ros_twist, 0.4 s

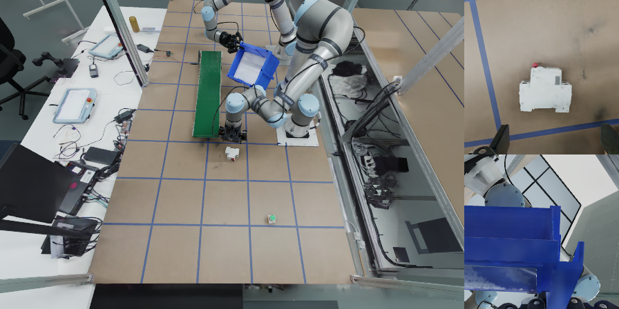R 354 -29 291, -70 69 17, -44 -61 66, 14. L 405 543 115, 0 0 -100, 99 -15 0, 88. Camera 437 1127 1035, -3 -48 -88, -100 -1 4

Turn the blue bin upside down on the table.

right_twist: {linear: {x: 0.006, y: -0.015, z: -0.005}, angular: {x: -0.65, y: 0.22, z: 0.17}}
right_gripper: {position: 0.000}
left_twist: {linear: {x: 0.000, y: 0.000, z: 0.000}, angular: {x: 0.00, y: 0.00, z: 0.00}}
left_gripper: {position: 0.088}
